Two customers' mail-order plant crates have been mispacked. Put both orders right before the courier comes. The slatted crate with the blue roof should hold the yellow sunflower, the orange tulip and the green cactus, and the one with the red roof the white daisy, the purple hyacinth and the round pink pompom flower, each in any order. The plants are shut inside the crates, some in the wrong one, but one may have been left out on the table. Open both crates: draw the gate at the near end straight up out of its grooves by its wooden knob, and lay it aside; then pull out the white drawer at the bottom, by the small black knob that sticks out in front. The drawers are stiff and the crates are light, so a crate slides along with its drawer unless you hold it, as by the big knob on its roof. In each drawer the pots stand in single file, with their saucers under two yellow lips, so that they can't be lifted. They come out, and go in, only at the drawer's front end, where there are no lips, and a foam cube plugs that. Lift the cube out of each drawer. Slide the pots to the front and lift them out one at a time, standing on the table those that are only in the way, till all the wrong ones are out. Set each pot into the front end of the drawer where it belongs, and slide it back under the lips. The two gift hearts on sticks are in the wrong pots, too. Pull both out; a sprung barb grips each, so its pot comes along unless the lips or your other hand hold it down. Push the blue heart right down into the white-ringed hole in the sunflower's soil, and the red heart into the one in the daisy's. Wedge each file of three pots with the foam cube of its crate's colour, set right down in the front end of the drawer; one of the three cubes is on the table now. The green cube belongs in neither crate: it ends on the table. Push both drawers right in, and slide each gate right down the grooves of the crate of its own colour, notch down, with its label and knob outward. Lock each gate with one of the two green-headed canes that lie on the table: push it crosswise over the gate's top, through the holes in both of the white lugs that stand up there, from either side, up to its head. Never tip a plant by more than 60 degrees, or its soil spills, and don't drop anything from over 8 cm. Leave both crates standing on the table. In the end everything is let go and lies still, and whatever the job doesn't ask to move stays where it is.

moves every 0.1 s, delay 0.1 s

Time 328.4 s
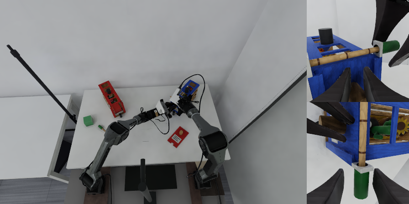C556 R543725390518587547555452568034 L530728398593495536537502407015

R502497499 L500519499497500505500
R500491495 L499510499497499504500
R498484491 L497500500497499505500
R497484482498507503500 L485496495497499505500
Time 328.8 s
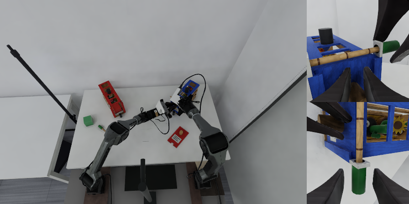C556 R544723390518586548556451567034 L530728398593496537537502407015

R495488475496512507500 L473491491498499505500
R496502469494523513500 L455484488498493508500
R498515466493530518500 L442474488497487511500
R498525463491536520500 L431468483497482514500
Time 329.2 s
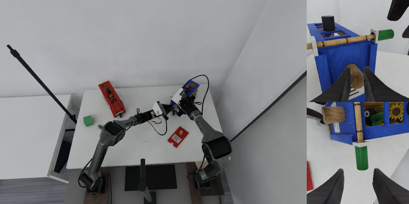C556 R544719383519588543568457559034 L521730393591509540541499409015

R499530460490538520500 L425464481497479514500
R499529459489540519500 L422467482497478514500
R498527458489541518500 L420471485497477513500
R497526457488541516500 L420472489498477511500
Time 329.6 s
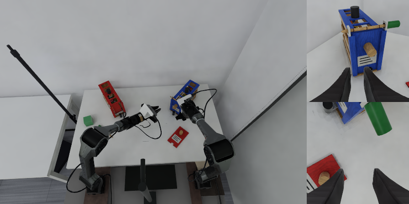C556 R545726371515595529593477529034 L496721385576528559560504420015

R496526456487542515500 L420471490499478510500
R495525456486542514500 L421475487498479509500
R493524457485542513500 L422480482497479509500
R490522468485542513500 L423488477495480508500
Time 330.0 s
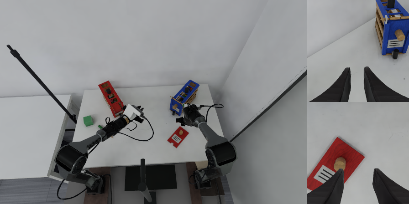C556 R544733359510599514599492486034 L469710379554538575578510439015

R487521478485541513500 L423494475493480507500
R485519493486536512500 L423499473492480505500
R484521502485531511500 L423502472491479505500
R485517507488523509500 L425504470490478503500
